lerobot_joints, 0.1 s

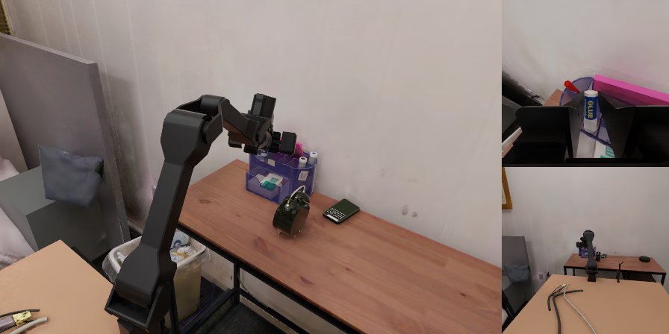R joints 13 128 90 6 -9 -5, 593 167 130, 78 35 -52, 40 -92 -1, 19. Camera -196 -361 604, 69 51 -51, 60 -80 2
{"j1.pos": 13.1, "j2.pos": 127.9, "j3.pos": 90.3, "j4.pos": 6.1, "j5.pos": -9.4, "j6.pos": -5.0, "grip.pos": 22}

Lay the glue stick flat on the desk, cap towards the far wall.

{"j1.pos": 13.0, "j2.pos": 124.5, "j3.pos": 94.1, "j4.pos": -0.8, "j5.pos": -9.5, "j6.pos": -5.1, "grip.pos": 19}
